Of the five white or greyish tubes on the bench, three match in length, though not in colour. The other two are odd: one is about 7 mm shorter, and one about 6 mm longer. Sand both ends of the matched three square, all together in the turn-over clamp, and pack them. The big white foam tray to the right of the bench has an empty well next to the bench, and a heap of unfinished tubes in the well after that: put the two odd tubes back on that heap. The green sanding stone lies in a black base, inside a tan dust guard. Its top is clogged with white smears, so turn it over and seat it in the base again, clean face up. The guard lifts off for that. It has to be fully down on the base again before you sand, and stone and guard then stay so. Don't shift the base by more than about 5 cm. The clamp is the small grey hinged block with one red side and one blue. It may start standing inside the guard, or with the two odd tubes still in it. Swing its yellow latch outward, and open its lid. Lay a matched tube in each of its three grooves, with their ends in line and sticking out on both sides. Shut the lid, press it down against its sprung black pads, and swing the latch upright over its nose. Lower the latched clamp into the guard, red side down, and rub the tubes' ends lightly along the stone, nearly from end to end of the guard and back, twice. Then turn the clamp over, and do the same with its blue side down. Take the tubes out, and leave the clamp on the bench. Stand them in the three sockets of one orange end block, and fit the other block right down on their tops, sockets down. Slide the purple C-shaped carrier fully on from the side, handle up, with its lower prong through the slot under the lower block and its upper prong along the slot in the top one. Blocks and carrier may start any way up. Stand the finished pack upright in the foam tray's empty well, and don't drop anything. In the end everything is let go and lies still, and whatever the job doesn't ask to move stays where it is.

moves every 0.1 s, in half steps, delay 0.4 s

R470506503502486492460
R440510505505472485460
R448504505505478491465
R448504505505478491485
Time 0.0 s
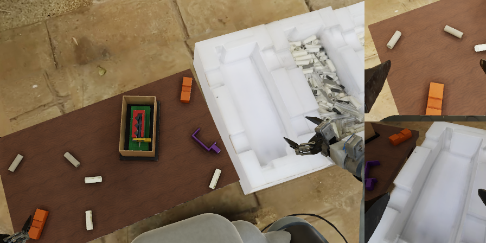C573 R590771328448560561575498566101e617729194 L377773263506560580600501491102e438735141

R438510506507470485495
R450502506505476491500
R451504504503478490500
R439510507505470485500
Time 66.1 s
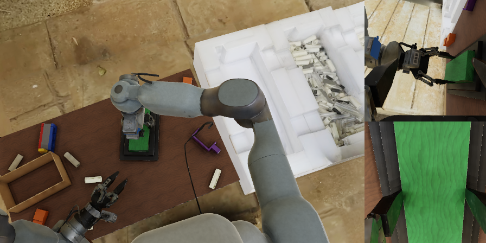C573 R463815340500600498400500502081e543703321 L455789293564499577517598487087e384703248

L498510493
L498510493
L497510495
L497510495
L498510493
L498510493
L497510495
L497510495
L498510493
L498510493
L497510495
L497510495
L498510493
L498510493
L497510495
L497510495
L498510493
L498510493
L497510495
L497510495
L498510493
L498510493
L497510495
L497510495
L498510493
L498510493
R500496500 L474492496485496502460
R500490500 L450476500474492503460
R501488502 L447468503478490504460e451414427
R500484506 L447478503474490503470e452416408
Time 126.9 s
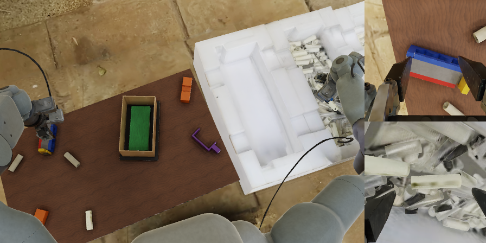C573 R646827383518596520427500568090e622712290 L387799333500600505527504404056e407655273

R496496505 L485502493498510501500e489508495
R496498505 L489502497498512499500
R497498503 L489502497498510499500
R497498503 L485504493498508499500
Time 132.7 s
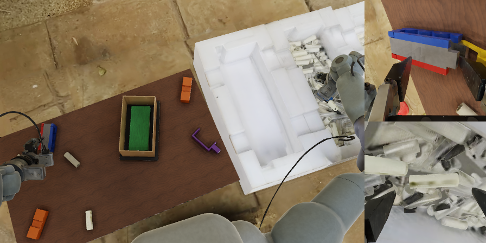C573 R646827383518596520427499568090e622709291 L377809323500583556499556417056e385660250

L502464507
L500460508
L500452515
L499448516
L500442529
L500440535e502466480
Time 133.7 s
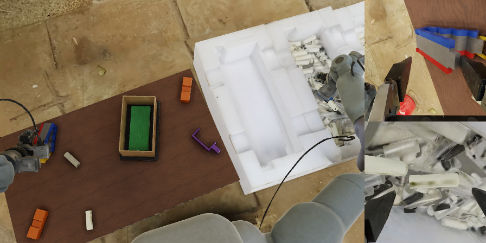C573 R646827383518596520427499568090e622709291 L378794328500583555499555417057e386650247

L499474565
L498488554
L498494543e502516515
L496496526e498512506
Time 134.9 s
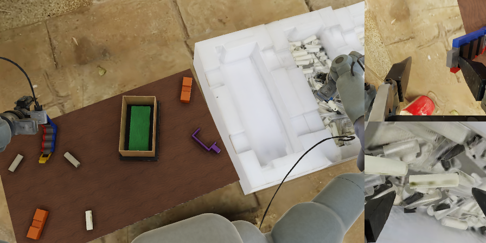C573 R646827383518596520427499568090e622709291 L378784351500583556499556417057e390650254

L500500513
L500500506
hold
hold
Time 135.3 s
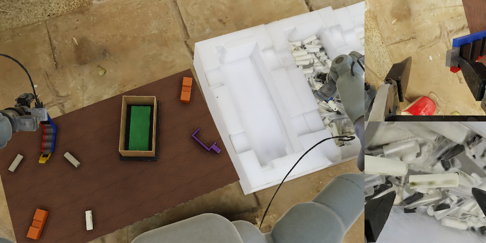C573 R646827383518596520427499568090e622709291 L378784354500583556499556417057e391651255

hold
L504486474497498497500
L507472448495494494500
L504472453497494495500
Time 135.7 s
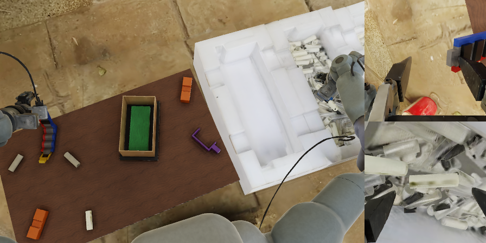C573 R646827383518596520427499568090e622709291 L378784355500583556499556417057e391651255

L516504455491486487500
L525530451485478479500
L529538446485474479500
L529538446485474479500e478520477
L534540443484474478500e478522477
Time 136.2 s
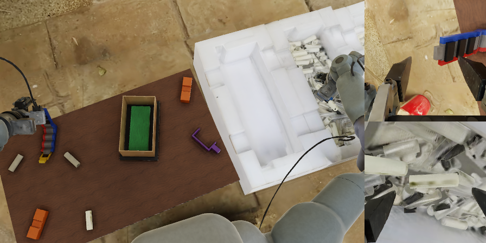C573 R646827383518596520427499568090e622709291 L380781346502585553507552415057e389648249

L531540447483474480500
L533538447483474480500
L531538447482474482500
L529540444482474482500
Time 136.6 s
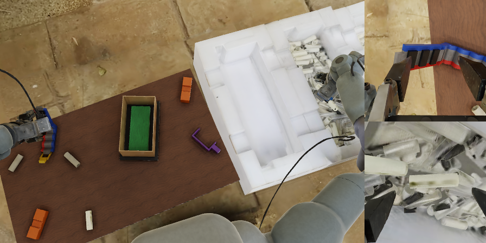C573 R646827383518596520427499568090e622709291 L385789335506590544532540414057e386650246

L531540445482472482500e485526487
L526538447481474486500
L527530458484480489500
L522522469488484490500
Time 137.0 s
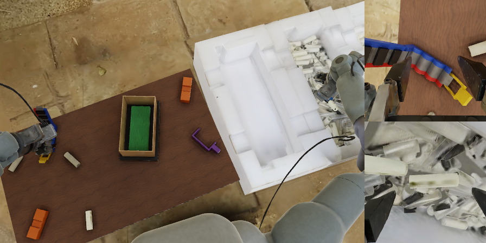C573 R646827383518596520427499568090e622709291 L390796326510593535550526417057e384653244

L512512481493490494500
L507512483495492496500
L509512484495490496500
L510512482495492496500
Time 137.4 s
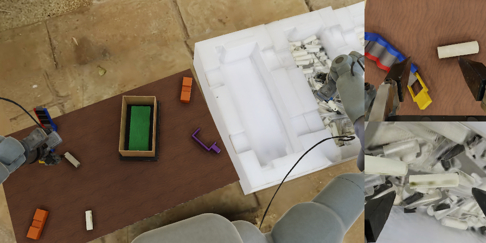C573 R646827383518596520427499568090e622709291 L396803315514596525567509426057e382657243

L508510486495494496500
L505508489497494497500
L505506491496494499500e494510492
L503506490496494499500
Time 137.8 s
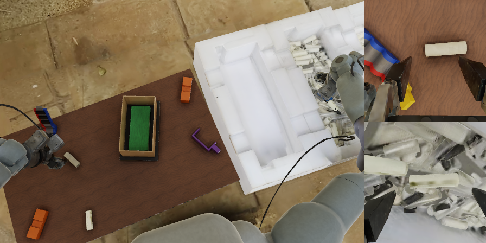C573 R646827383518596520427499568090e622709291 L397805312516596522571505430057e381659243

L509506492497496497500
L505508489497496497500
L502504492
hold
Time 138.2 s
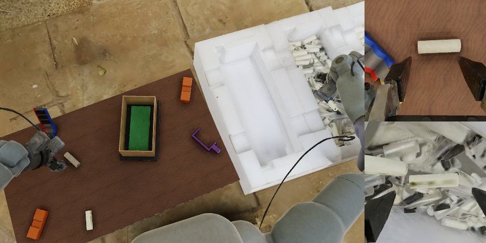C573 R646827383518596520427499568090e622709291 L398806310516597520574502432057e381660242

hold
hold
hold
hold
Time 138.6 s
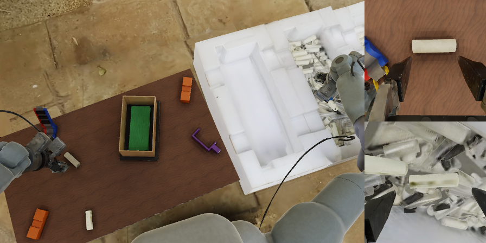C573 R646827383518596520427499568090e622709291 L399808309517597519575500434057e380661242

hold
L505518506500498500528
L510530509500498500528
L510534507500500500520
L505520506500500500505
L502516507
L502516509
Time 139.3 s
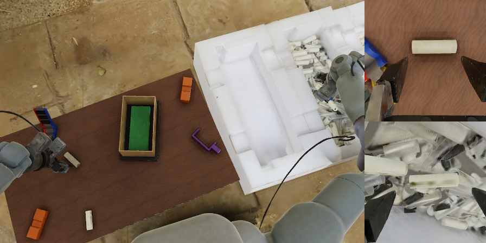C573 R646827383518596520427499568090e622709291 L400810309517597519576500435079e381662243

L502518507
L501516504
L503512505
L503510505
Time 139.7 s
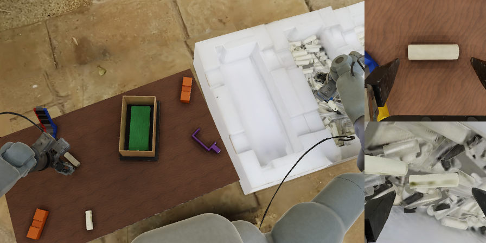C573 R646827383518596520427499568090e622709291 L401814310517597519576499435084e381665246

L503512505
L501512504
L501508504
L501502504
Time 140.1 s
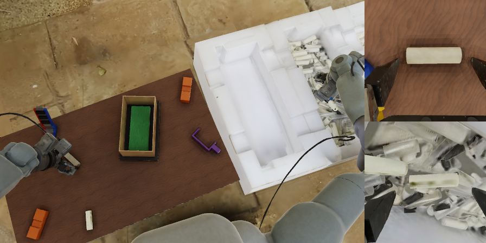C573 R646827383518596520427499568090e622709291 L402817311517597519576499435084e382667248

L501500504
L501500504
hold
hold
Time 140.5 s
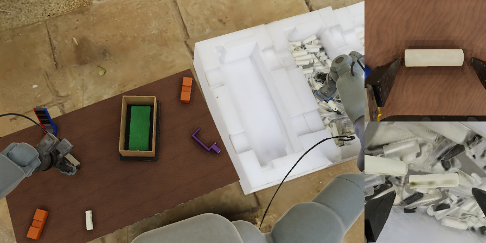C573 R646827383518596520427499568090e622709291 L402818311517597519576499435084e382668249

hold
L500500500500500500460
L500500500500500500460
L500500500500500500460
L500500500500500500460
L500500500500500500460
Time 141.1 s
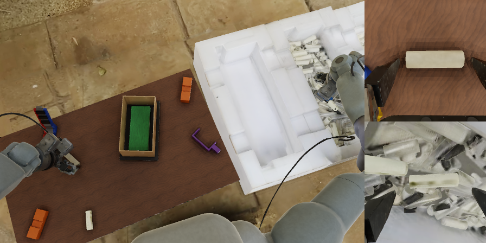C573 R646827383518596520427499568090e622709291 L402818311517597519576499435074e382669249

L500500500500500500460
hold
hold
hold
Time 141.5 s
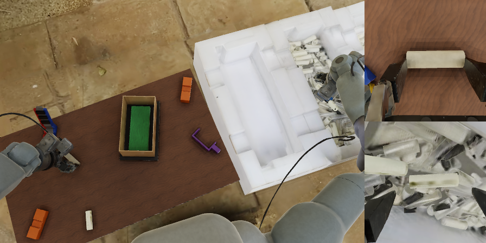C573 R646827383518596520427499568090e622709291 L402818311517597519576499435063e382668249

hold
L491470508502494501490
L485440516504488501490
L471450535508478500490
L462480543511470499490
L454498543513466498490
L454500543513464498490e484530476
L453500544511464497490
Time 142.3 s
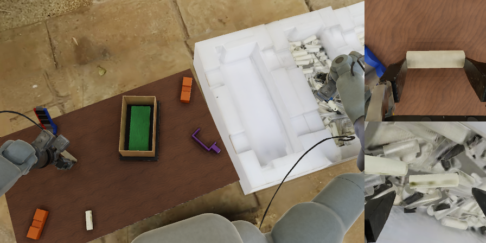C573 R646827383518596520427499568090e622709291 L399811315515596524581501442063e381666245

L457498546512466495490
L458498544514470496490
L462500535512474495490
L471500527507480496490
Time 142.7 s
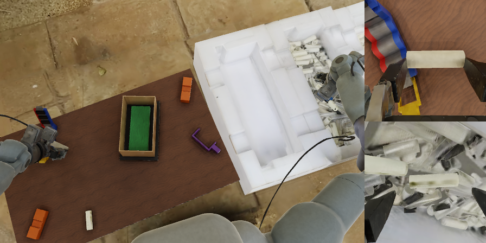C573 R646827383518596520427499568090e622709291 L391810323510594534592504462063e378669241

L483498516504490499490
L486498512504492499490
L486500512505488497490
L484500512505488497490
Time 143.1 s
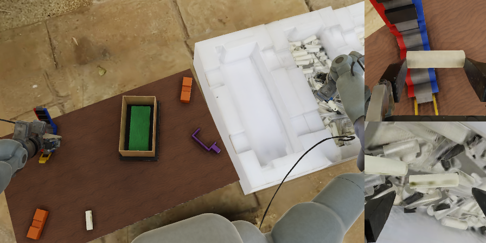C573 R646827383518596520427499568090e622709291 L384810331505590543598503482063e377673240

L486500511505492497490
L487500509502494499490
L488500507502494499490
L489500507502494499490
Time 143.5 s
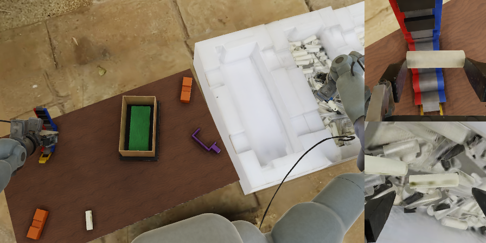C573 R646827383518596520427499568090e622709291 L381810335503588547600502490063e377675240

L491500508502494499490
L492500506502494499490
L495500503
hold
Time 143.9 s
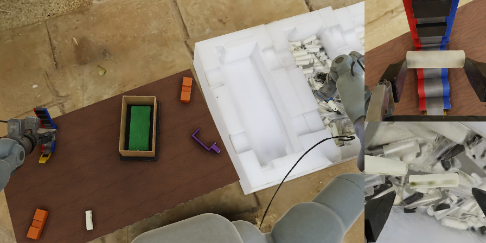C573 R646827383518596520427499568090e622709291 L379810337502587549600501494063e377676240

hold
hold
hold
hold
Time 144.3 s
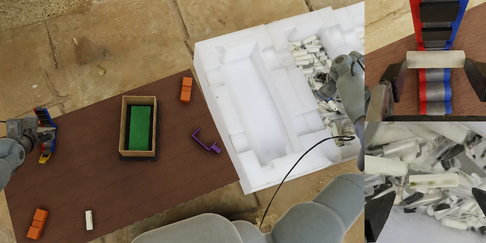C573 R646827383518596520427499568090e622709291 L378810338501587550600500497063e377676240

hold
L500504500
L499508502500498500490
L499512502
L501508502
L502508501
L502510501500498500490
L502510501
L502508501
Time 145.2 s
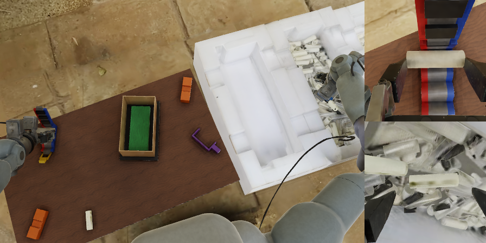C573 R646827383518596520427499568090e622709291 L377811337501587550600500498063e377677240

L501510502
L504508501
L504508501
L503510503
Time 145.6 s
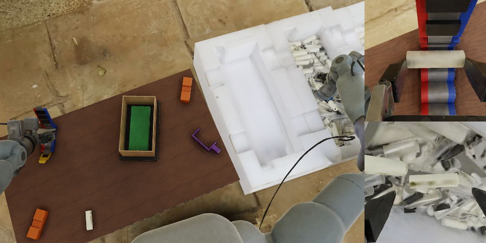C573 R646827383518596520427499568090e622709291 L377813337500587550600500499063e377678241

L502510501
L502504501
L500500500
hold
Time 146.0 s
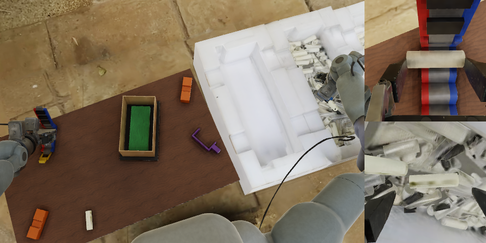C573 R646827383518596520427499568090e622709291 L377815338500587550600500499063e377679242

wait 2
L500500500500500500522
L502500501500500500522
L502500501500500500519
L502500501500500500507
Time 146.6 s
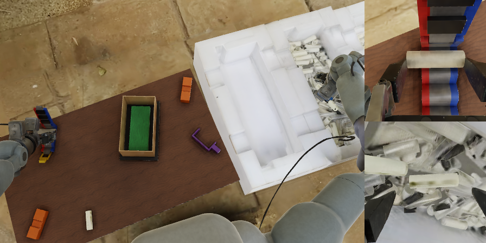C573 R646827383518596520427499568090e622709291 L377815338500587550600500499063e378680242

hold
hold
hold
hold
